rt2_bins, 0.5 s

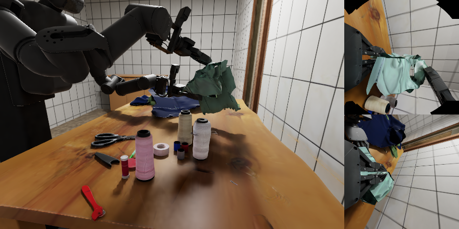R 645 71 300, 76 51 -41, 55 -83 0, 9. L 628 140 135, 87 -46 -17, -47 -88 -1, 12. Camera 568 -727 296, -9 96 -28, 100 10 1

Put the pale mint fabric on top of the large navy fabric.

0 128 128 128 128 128 128 254 117 153 186 128 131 133 255
